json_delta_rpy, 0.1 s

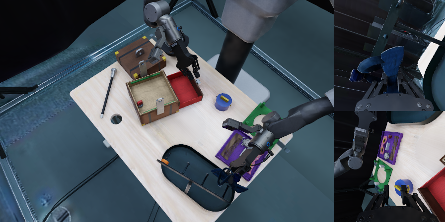R 332 42 197, 7 82 -56, 33 -55 -77, 22. L 504 372 152, 100 5 -3, -1 -34 -94, 19. Camera 731 332 879, -30 -33 -90, -74 67 0

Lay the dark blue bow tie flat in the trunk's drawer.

{"right": {"position": {"x": 1.7, "y": 0.3, "z": 0.8}, "rotation": {"roll": 0.5, "pitch": 1.2, "yaw": -1.6}, "grip": 0.32}, "left": {"position": {"x": -12.3, "y": -4.7, "z": 0.1}, "rotation": {"roll": 0.3, "pitch": -0.4, "yaw": -0.6}, "grip": 0.00}}
